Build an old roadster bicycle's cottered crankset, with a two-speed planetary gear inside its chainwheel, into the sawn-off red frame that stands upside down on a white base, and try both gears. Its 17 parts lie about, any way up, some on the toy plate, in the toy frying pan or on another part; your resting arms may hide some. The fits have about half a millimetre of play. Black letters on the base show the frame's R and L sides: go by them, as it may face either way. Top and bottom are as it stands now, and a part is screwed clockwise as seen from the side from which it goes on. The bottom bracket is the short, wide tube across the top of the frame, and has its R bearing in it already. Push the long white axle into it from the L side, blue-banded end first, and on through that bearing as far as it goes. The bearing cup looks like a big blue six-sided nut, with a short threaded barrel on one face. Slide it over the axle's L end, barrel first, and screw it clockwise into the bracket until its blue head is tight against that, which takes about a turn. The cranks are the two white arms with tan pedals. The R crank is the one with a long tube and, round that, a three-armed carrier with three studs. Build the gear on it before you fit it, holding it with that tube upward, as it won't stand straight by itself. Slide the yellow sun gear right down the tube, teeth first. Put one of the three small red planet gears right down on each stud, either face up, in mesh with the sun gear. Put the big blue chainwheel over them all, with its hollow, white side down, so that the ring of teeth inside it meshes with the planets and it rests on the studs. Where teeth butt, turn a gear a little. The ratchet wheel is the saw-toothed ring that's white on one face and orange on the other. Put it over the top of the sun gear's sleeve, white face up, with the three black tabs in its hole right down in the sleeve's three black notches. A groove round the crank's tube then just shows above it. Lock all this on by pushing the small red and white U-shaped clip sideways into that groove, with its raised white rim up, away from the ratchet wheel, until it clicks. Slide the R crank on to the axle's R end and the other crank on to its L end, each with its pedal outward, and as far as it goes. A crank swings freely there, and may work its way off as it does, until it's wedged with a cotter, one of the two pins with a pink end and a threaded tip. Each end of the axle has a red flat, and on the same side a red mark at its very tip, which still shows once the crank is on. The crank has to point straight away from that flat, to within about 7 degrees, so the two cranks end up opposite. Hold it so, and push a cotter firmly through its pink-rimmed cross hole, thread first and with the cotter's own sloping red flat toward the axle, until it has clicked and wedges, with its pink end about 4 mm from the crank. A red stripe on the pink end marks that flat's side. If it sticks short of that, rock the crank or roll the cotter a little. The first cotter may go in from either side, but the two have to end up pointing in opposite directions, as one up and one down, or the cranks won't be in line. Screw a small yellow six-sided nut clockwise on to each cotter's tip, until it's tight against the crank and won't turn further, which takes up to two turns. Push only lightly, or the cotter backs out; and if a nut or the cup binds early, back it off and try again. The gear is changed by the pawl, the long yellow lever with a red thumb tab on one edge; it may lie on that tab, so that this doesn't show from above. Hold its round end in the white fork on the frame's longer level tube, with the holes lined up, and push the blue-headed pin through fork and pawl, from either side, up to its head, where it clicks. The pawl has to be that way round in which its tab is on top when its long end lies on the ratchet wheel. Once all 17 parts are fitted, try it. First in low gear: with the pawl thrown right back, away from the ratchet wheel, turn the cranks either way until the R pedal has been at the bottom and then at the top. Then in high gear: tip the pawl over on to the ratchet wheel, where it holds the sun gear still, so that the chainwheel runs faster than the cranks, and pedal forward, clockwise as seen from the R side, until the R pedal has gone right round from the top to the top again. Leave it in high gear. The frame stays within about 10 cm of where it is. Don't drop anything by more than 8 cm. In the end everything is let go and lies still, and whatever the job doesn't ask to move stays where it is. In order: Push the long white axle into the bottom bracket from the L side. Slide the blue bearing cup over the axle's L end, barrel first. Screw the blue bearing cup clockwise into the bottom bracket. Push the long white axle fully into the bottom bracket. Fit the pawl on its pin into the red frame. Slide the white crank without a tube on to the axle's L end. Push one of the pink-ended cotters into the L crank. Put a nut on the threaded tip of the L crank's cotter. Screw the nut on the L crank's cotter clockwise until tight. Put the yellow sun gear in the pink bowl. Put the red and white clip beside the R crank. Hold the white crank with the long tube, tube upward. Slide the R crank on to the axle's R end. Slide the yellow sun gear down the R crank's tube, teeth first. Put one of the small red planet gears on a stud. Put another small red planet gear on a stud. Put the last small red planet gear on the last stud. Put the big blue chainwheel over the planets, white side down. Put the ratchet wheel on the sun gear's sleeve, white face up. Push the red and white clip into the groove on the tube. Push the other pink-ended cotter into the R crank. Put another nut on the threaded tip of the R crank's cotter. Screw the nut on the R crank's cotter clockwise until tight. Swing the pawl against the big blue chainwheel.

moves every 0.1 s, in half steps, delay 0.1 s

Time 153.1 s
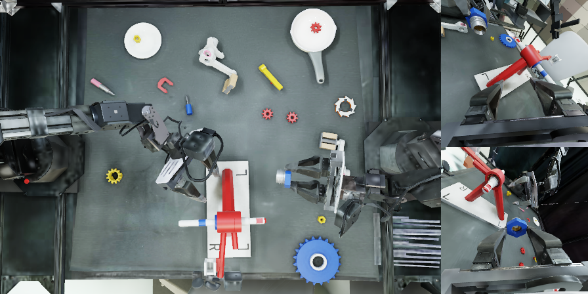C587 R535674241403524508489430571043 L494678235560545434455450426061

R521510409574476519490
R510504408572480524490
R500502406572484527490
R471506438547492519490
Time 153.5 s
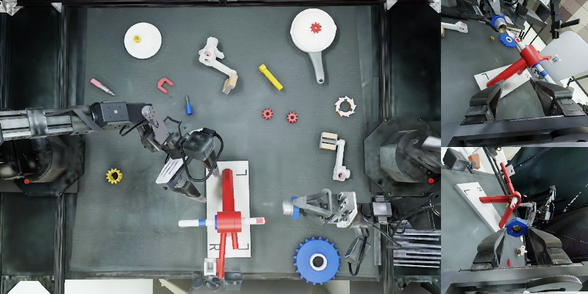C587 R537672225400508501493406533043 L494678235560545434455450426061

R449510465524496508490
R459514489512498501490
R479518499508500498490
R497520495507498496490
